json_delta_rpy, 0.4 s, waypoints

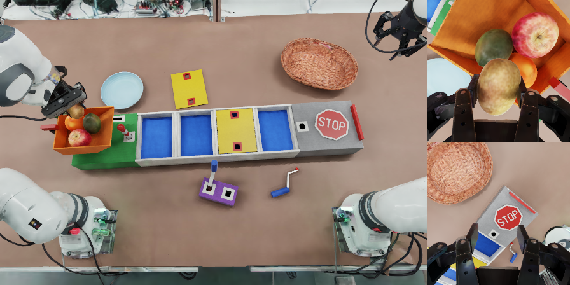R 447 -504 390, -1 0 -100, -76 -65 1, 57. L 334 507 252, -2 2 -100, -66 75 2, 46. Camera -80 9 1036, 34 2 -94, -1 -100 -2

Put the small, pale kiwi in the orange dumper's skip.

{"right": {"position": {"x": -0.2, "y": -0.1, "z": 0.1}, "rotation": {"roll": 0.0, "pitch": 0.0, "yaw": 0.1}, "grip": 0.68}, "left": {"position": {"x": -7.0, "y": 4.6, "z": -9.1}, "rotation": {"roll": -1.0, "pitch": -0.9, "yaw": -2.9}, "grip": 0.08}}
